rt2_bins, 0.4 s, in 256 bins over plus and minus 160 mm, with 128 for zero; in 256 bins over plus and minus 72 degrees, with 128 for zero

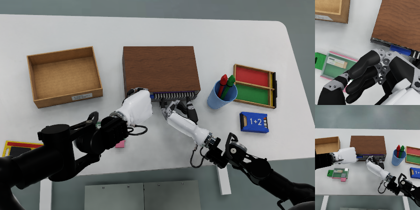R 472 -18 65, 87 4 -50, -4 100 1, 74, tips -45 107 189, -40 194 200, -49 123 148, -68 130 138, -87 137 128. L 421 133 99, 24 9 -97, 35 -94 0, 39, tips 36 108 189, 38 182 200, 43 125 148, 65 130 140, 85 134 133. Camera 136 203 911, 34 -17 -92, -4 -99 17

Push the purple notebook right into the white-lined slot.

0 136 128 129 129 126 128 42 128 128 128 128 128 128 128 128 128 128 128 128 128 128 128 128 128 128 128 128 128 136 128 128 128 128 128 128 128 128 128 128 128 128 128 128 128
